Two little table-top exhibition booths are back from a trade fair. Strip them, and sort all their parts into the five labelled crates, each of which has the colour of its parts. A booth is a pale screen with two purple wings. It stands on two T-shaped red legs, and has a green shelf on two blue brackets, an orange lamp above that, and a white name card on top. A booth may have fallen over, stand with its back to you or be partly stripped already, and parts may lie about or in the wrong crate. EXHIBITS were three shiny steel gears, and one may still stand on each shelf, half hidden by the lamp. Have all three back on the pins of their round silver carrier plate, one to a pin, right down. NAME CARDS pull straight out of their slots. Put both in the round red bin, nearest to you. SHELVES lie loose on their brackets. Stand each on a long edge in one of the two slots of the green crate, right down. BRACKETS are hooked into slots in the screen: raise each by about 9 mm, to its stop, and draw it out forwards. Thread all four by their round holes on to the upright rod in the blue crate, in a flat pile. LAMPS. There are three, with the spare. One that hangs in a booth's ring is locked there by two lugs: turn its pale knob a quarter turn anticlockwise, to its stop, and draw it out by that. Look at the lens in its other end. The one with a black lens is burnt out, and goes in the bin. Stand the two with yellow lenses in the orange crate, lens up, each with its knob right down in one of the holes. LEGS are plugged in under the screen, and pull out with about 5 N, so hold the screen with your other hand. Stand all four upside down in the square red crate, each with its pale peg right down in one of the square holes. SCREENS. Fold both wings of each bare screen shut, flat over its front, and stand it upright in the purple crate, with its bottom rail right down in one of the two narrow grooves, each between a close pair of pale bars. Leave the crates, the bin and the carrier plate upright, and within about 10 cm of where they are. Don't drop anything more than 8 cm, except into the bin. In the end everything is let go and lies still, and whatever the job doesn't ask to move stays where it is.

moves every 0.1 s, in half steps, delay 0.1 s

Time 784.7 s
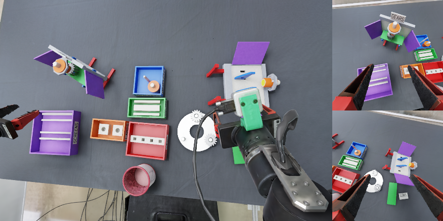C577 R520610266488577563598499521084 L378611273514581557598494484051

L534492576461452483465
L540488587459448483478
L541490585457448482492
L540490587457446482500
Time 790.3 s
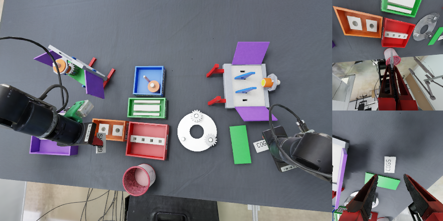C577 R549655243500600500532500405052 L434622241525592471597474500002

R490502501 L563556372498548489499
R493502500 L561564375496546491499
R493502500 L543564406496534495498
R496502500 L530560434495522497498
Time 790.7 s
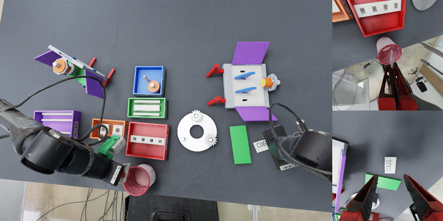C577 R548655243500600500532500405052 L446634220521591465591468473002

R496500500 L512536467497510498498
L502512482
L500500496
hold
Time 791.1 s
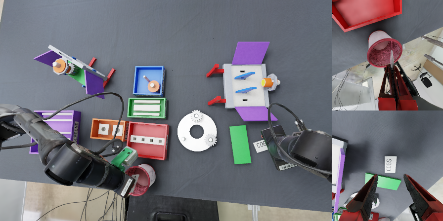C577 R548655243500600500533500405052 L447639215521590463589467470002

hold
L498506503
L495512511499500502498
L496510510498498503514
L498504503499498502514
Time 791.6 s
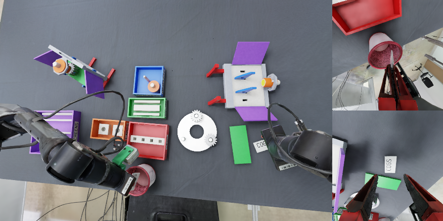C577 R548655243500600500533500405052 L447640217521591463589467469009

L497502498499498502510
L497502498
L497502498
hold
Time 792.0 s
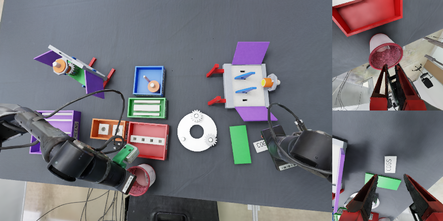C577 R548655243500600500533500405052 L447640217521591463589467469014

hold
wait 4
R506520502 L498482503
R510542504500498500500 L495464504
R509558501 L495454511
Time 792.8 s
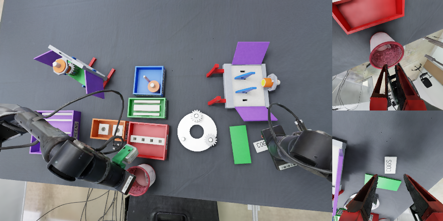C577 R549658244500600500533500405052 L446638217520590462590468471014

R502564497 L496454514
R499554494 L498472511
R497542493 L500488507
R498522496 L502494501
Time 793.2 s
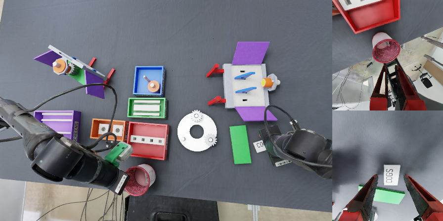C577 R550668244500600500533500406052 L446633219520591464590468470014

R499510497 L503496499
R498506499500498500478
R498504499500500500478
R500504496500500500488
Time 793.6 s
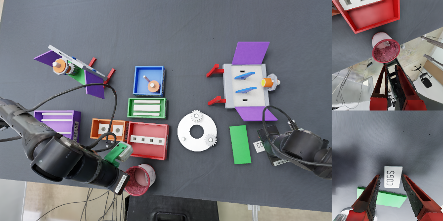C577 R549669245500600501533501406033 L446633219520591463590468470014

R503504495
R502504494
R502504494
R502504494
R500504496
R502504494
R502504494
R502504494
R502504494
R502504494
R502504494
R502478497 L484494525504510498517
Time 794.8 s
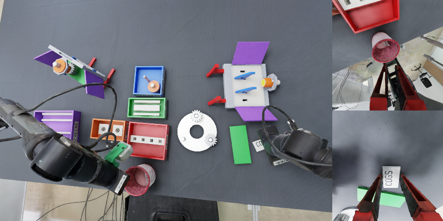C577 R549669244500600500533500406033 L446632219520591463589467468018

R503454495 L468490551509518496517
R471432493497496505500 L444482588518524495509
R448418496494492510500 L430476607521530492500
R411424491489486517500 L422472619523528493500
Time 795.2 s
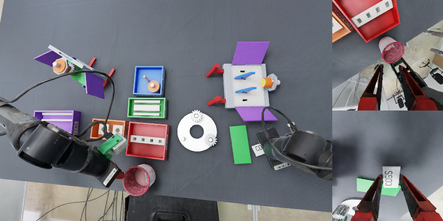C577 R544659240496600494535495407033 L438629231518593468578466447031

R389434488487484520500 L418472618523528493500
R370444484485482524500 L418472618521530492500
R364450482485480524500 L418472618521530492500
R364454480485478524500 L418472618523530493500
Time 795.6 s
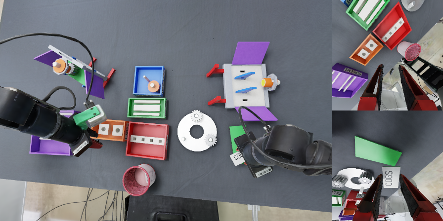C577 R519648234482596478546488412033 L421623257518596480554473420031

R363454477484478525500 L417472615523530493500
R361458476484478525500 L418472614521528492500
R361460476484480525500 L417472611521528492500
R359466472483478527500 L417470611521530492500
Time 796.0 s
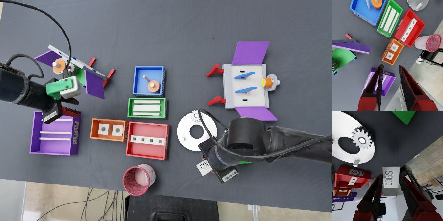C577 R497641228471589464556485419033 L408618277520597489532483407031

R359470467481478526500 L417470611520530491500
R359472467479478525500 L419472612520530491500
R359472465481478526500 L421472609520530491500
R359476465481480526500 L440476587517522492500
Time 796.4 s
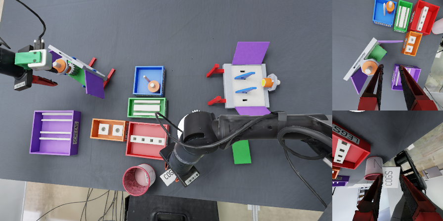C577 R468635221462575446570485430033 L392612301525597499502498400031

R361480461479480525500 L456482569513516494500
R393500470485484519500 L477492535507508497500
R425516476491488513500 L492498512
R462514485496494507500
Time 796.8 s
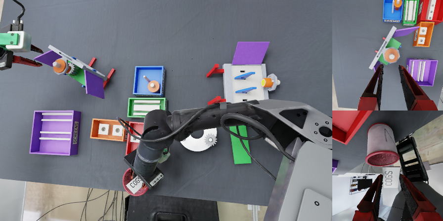C577 R450635216460565435578487439033 L386610308527596502498503400031

R484504495
R494500501
R497500505
R497500505
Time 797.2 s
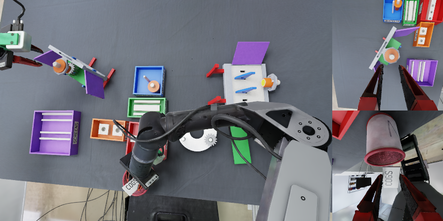C577 R449635215460564435578487439033 L387610308527596502498503400031

R497498505
R498498503
hold
hold
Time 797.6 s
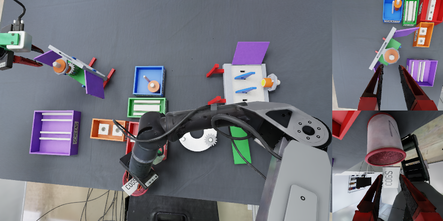C577 R449636215459564435578487439033 L387610308527596502498503400031

R497510505
R493518507
R494514506498500499514
R498506496498498499514
R500502496498498499509
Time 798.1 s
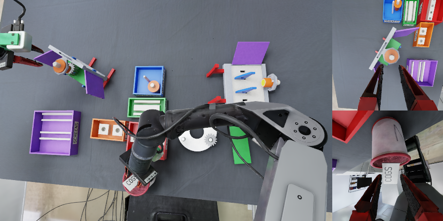C577 R447638217459565436578488438045 L387610308527596502498503400031

R502500497
hold
hold
hold
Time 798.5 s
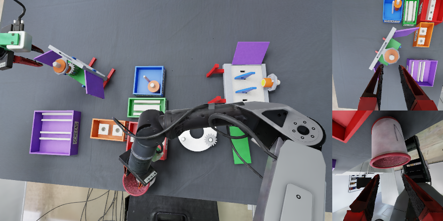C577 R448638217459564435578488439046 L387610308527596502498503400031

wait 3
R505486508 L508518498
R509470515 L516536494
R512462522 L519550493
R511460524 L517558492
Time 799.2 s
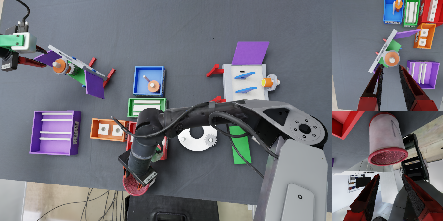C577 R448634218460563433579486440046 L389614307528596503498503400031

R510476518 L512548496
R505490510 L507536500
R502496504 L502518501
L500508500
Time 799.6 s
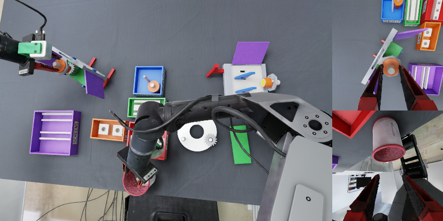C577 R449631220460564434578487439046 L392621307528596502497503400031

L497504501499500502468
L497504501499500502468
L497504501499500502483
L497504501500500500485
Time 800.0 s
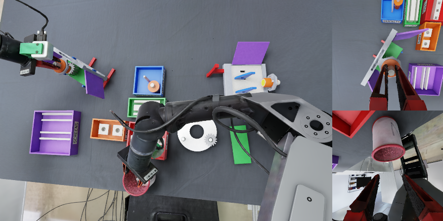C577 R450631220460564434578487439046 L392621307528596502497503400015

L497504501500500500485
L497504498499500502485
L498504499
L497502501
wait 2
L496502500500480500490
L494502498500462500490
L494502498501444498490
L491502499501432498490
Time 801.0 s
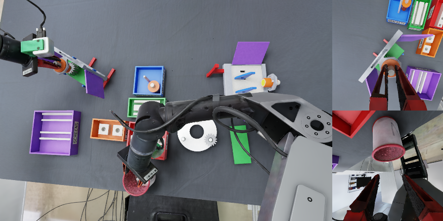C577 R450631220460564435578487439046 L392621308526596509524502403015

L494502498501430498490
L494502498499428497490
L499502497499430497490
L502502497500430500490
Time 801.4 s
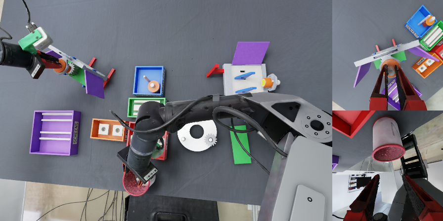C577 R450631220460564435578487439046 L392621308520596522572501430015

L502502497500430500490
L502502497500430500490
L505502496498428499490
L505502496498428499490
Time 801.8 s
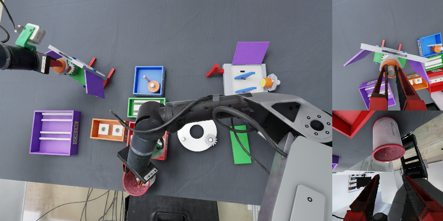C577 R450631220460564435578487439046 L391621309507595529598499480015

L505502496498442499490
L504502498498454499490
L506502499500476500490
L505502496
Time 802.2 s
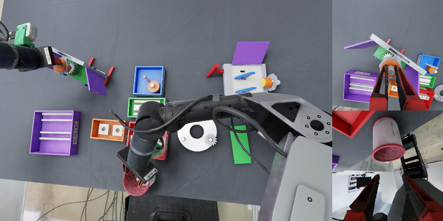C577 R450631220460564435578487439046 L391621309497595530599499514015

L503482492
L498462492
L496464495
L500472500
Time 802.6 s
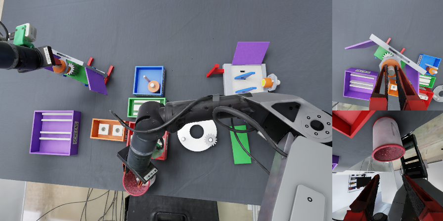C577 R450631220460564435578487439046 L390619309496596529599499515015

L501484498
L501490498
L501492498
L501494498
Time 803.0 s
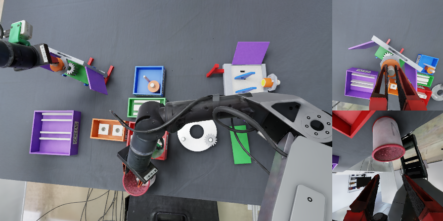C577 R450631220460564435578487439046 L390617309496595530599499515015

hold
hold
hold
hold
R497490508517502506500 L501480498
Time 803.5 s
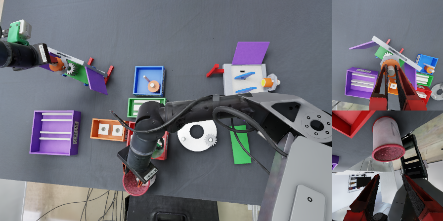C577 R449630220459565436578489439046 L390616308496596529599499515015

R495482516532502513500 L500460496498500499490
R494466527553502522500 L515456484488502490490
R494456536564502526500 L529462473477502481490
R495448537569502530500 L535474468470500476490
